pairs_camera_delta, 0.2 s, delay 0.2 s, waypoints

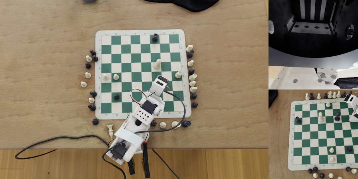R 63 30 657, 18 -8 98, -85 -51 12, 23. Camera 715, 1 -21 -98

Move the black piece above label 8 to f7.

position x=+91 y=+9 z=-1 rotation rx=+4.3 ry=+10.7 rz=+18.8 grip=+1
